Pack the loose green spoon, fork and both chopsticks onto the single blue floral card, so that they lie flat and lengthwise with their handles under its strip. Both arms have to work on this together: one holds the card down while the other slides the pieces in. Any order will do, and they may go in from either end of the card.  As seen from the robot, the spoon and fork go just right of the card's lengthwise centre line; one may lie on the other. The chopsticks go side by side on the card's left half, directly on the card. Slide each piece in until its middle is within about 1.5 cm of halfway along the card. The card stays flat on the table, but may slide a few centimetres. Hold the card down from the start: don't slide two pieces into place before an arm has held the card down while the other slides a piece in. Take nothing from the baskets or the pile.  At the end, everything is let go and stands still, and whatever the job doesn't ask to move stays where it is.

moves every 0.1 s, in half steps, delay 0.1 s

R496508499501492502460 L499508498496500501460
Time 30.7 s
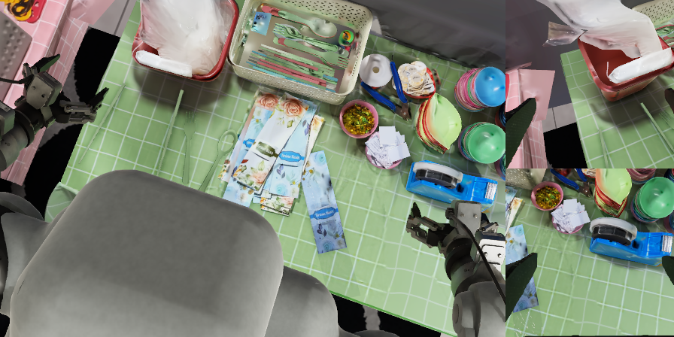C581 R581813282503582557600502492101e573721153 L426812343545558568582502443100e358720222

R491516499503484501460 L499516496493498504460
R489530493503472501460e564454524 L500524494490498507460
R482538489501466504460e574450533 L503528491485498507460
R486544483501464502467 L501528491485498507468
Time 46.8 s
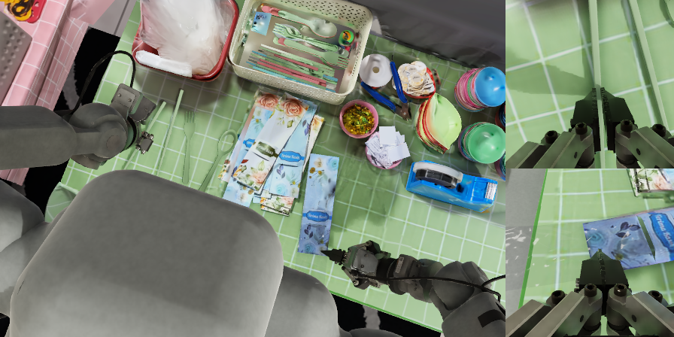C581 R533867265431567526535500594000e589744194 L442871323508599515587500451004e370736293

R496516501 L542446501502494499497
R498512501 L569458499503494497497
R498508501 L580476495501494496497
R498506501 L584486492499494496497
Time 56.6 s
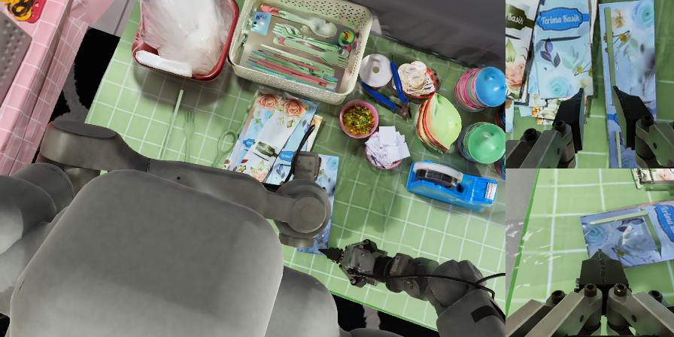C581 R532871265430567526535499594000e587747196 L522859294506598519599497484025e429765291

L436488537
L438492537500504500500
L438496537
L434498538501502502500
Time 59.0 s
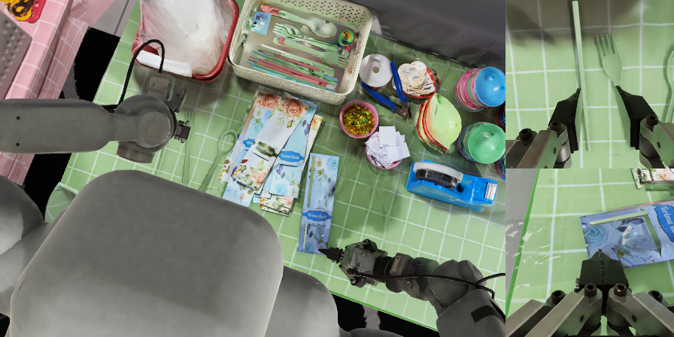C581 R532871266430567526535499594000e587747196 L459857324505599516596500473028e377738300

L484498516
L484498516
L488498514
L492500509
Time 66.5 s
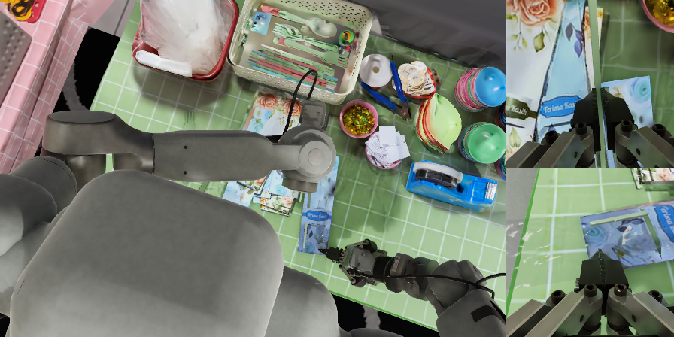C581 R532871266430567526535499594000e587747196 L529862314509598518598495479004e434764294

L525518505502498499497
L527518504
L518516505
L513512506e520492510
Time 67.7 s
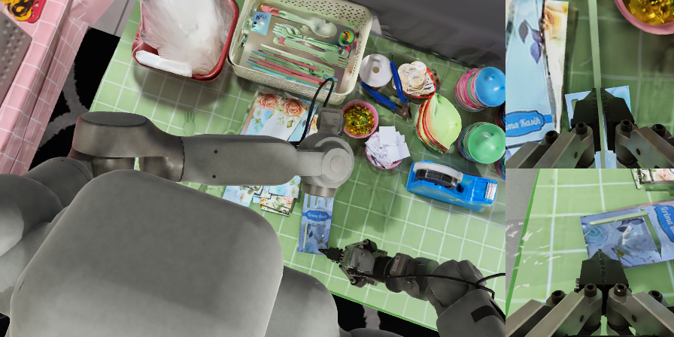C581 R532871266430567526535499594000e587747196 L536870313509598518598494480004e444763294

L500500506
L500500506
L501500504
L501500504
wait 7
L498500501506498498497
L498500501511498496497
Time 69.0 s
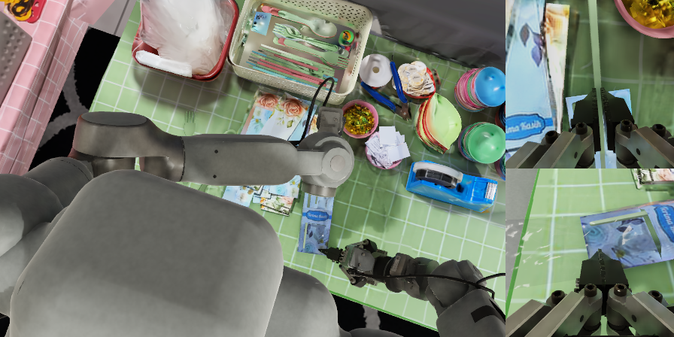C581 R532871266430567526535499594000e587747196 L536870315509598520598494481004e444763293

L494504487
L491506484
L490504480498498501497
L486504471496498501497
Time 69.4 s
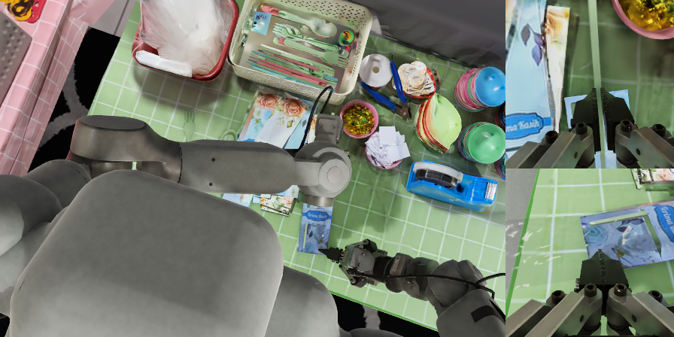C581 R532871266430567526535499594000e587747196 L536870314511597524598494481004e443764292

L485502459496498501497
L483502453499496503497
L482504445499496503497
L484504442498496501497e487508485
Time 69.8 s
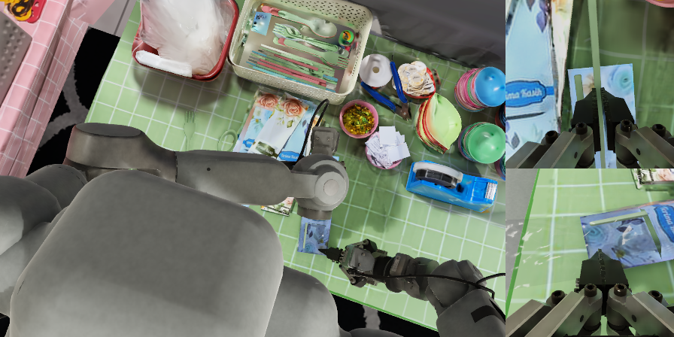C581 R532871266430567526535499594000e587747196 L534870307509597523599494484004e441765290

L490502461
L490502468
L488502468500498500497
L488504464
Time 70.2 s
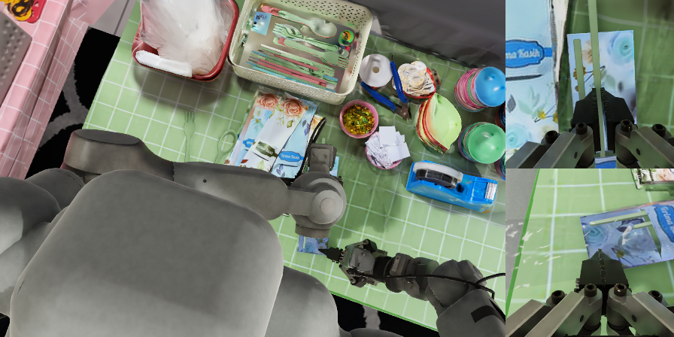C581 R532871266430567526535499594000e587747196 L532869300509597523599494487004e440767287

L489504472
L491504480499500503497
L492504482496500501497
L496504480
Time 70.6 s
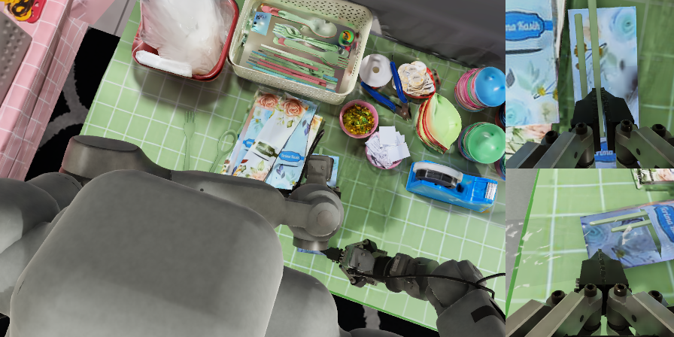C581 R532871266430567526535499594000e587747196 L531870295509597523599494487004e439767285

L496504480496500501497
L494506481494500502497
L494506481e502498508
L496504489e502496508
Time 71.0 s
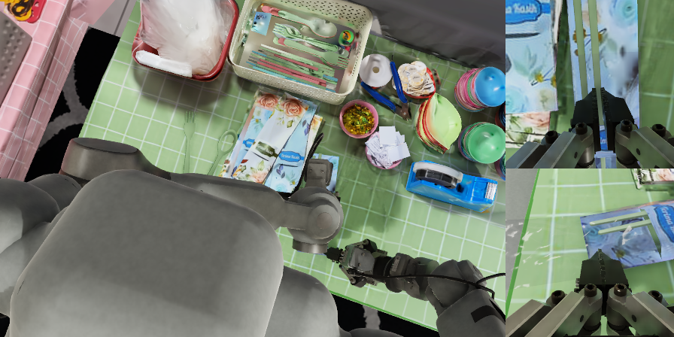C581 R532871266430567526535499594000e587747196 L531870292509598520599494488004e439768285

L497502497
hold
L497502497
L497502497
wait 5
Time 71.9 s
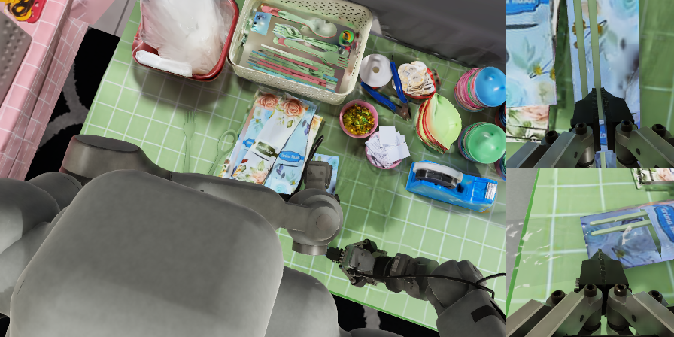C581 R532871266430567526535499594000e587747196 L530871291509598519599494487004e439767286

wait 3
L500500500500500500514
L500498500500500500507
hold
hold
L500492500
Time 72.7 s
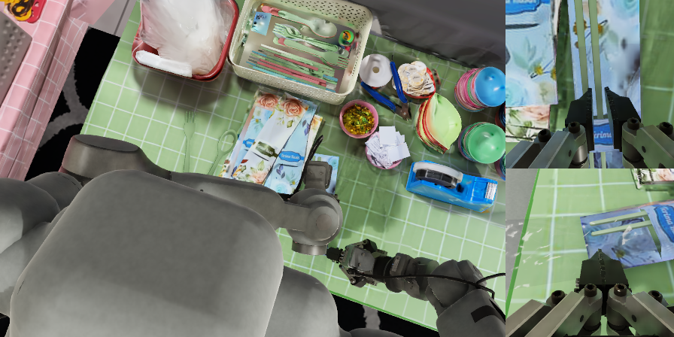C581 R532871266430567526535499594000e587747196 L530871291508598519599494487010e438767286

L500486500
L497468503500504500500
L494452506501510502500
L479444513501514502518
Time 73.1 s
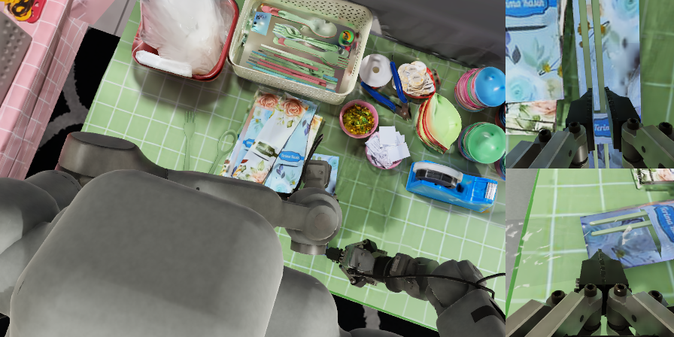C581 R532871266430567526535499594000e587747196 L529868291508598519599495487010e437767287

L467444515500516500518
L447464523500516500514
L441478525500514500500
L438486524499512503500
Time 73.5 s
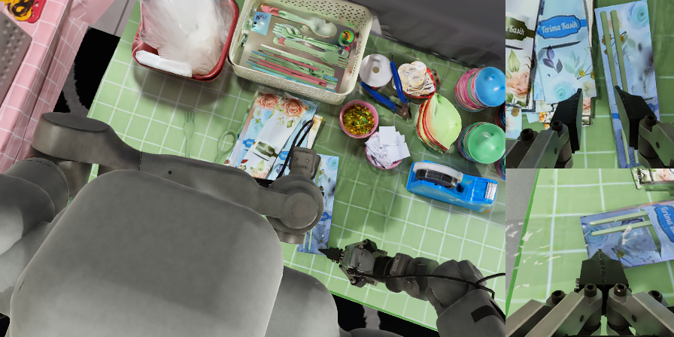C581 R532871266430567526535499594000e587747196 L520859295508598518597496475027e426764294

L440490523499512503500
R501502497 L439494526500512500500
L435498525501512502500
R501504497 L435498525501512502500
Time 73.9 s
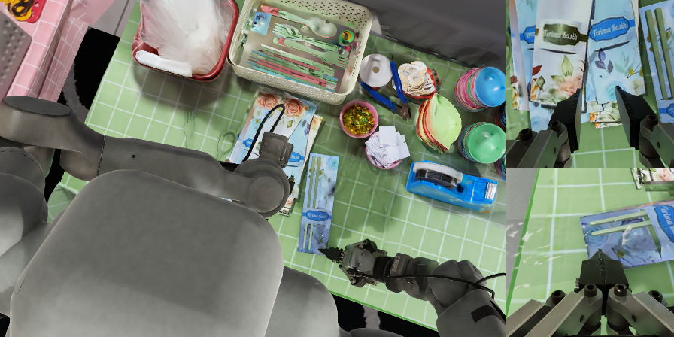C581 R532871266430567526535499594000e587747196 L507858300508598517594498467028e414759299

R501504497 L438496524500512500500
L435498525501512502500
L441496525501510502500
L452496522500510500500
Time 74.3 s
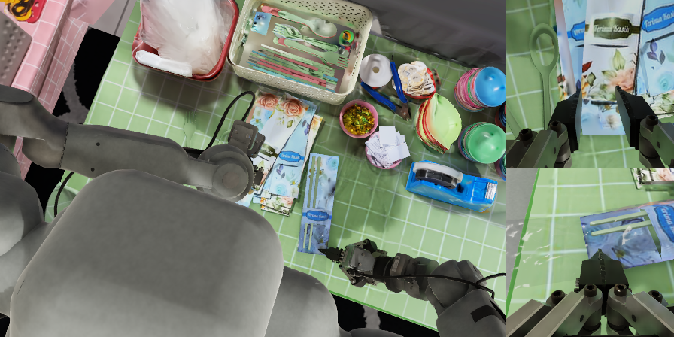C581 R532871266430567526535499594000e587747196 L495858304508598516592499461028e403754302

L460496519500508500500
L478498511e480492496
L484498509501504502500e485496492
L485498507
